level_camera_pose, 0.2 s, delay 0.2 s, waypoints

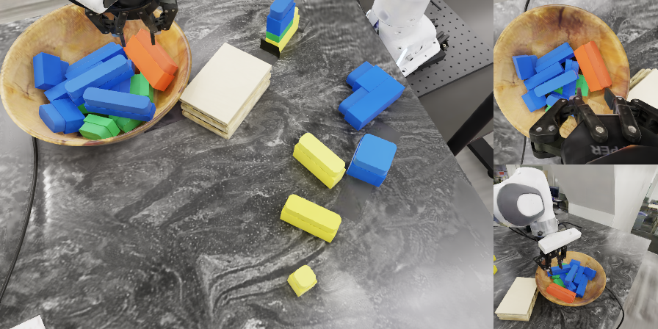R -188 533 517, -15 97 17, 98 11 19, 46. Camera 685, 0 89 45, 100 0 0
R453633379485597517598511519046

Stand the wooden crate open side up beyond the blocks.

R459629374484592536596523484046
